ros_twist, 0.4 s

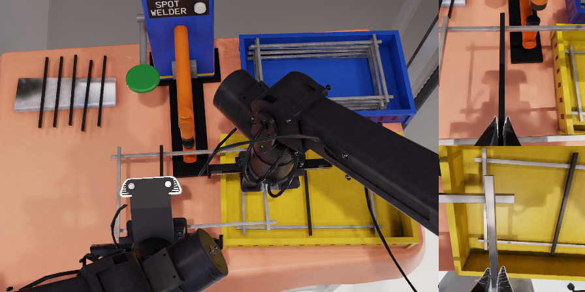R 268 -96 120, -1 1 -100, -1 -100 -1, 5. L 223 59 133, 69 -3 -72, -2 -100 1, 5. Camera 1 -3 868, 41 -4 -91, -8 -100 1

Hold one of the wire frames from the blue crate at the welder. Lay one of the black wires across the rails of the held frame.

right_twist: {linear: {x: 0.000, y: -0.001, z: 0.001}, angular: {x: -0.01, y: 0.00, z: 0.00}}
right_gripper: {position: 0.000}
left_twist: {linear: {x: 0.001, y: 0.001, z: 0.001}, angular: {x: 0.00, y: -0.01, z: 0.01}}
left_gripper: {position: 0.000}
